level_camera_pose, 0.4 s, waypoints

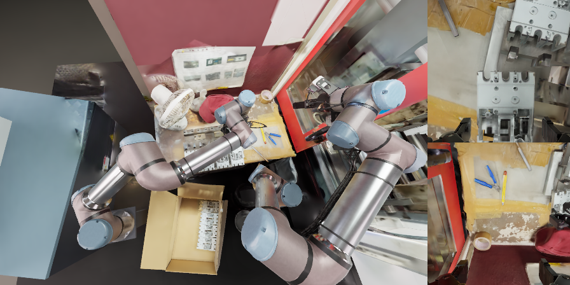R 452 559 389, -8 87 48, -98 1 -19, 88. L 200 868 412, 0 100 1, -93 1 -37, 88. Camera 974, 8 94 33, 100 -8 0
R613640347492587548402501481088 L550717353500600501407501463088

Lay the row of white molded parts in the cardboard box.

L550724353500600501407500463048
